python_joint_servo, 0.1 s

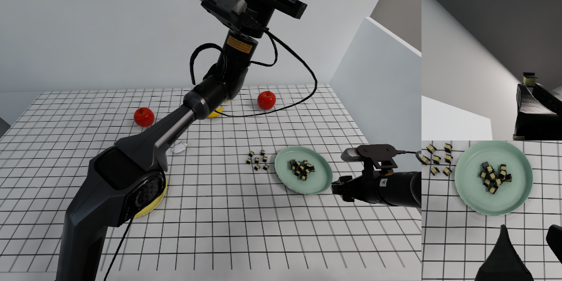R joints 1 59 -33 -1 42 1, 237 -293 134, 47 1 -88, 3 -100 0, 52. L joints -40 130 -128 12 -67 -12, 399 -68 562, 12 -34 93, -75 -64 -13, 12. Camera 28 33 583, 63 2 -78, 0 -100 -3
right.servo_j([0.019, 1.026, -0.582, -0.019, 0.728, 0.012])
right.gripper.move(0.052)
left.servo_j([-0.694, 2.264, -2.230, 0.208, -1.176, -0.202])
left.gripper.move(0.012)

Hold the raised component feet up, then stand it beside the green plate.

right.servo_j([0.012, 1.028, -0.583, -0.009, 0.715, 0.008])
left.servo_j([-0.729, 2.249, -2.408, 0.049, -1.184, -0.192])
left.gripper.move(0.000)
